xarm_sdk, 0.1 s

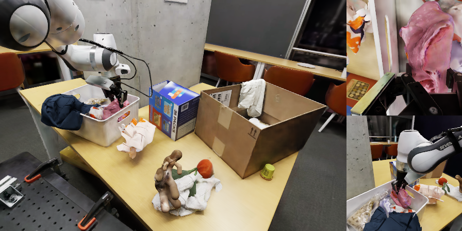R 728 238 154, 11 1 -99, -12 99 -1, 49. Camera 172 -432 606, 74 44 -51, 54 -84 7
arm.set_servo_cartesian([727.6, 237.9, 154.3, -179.6, 6.1, -173.3])
arm.set_gripper_position(468)

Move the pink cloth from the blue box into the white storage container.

arm.set_servo_cartesian([725.2, 237.2, 151.3, -179.8, 5.8, -173.3])
arm.set_gripper_position(85)
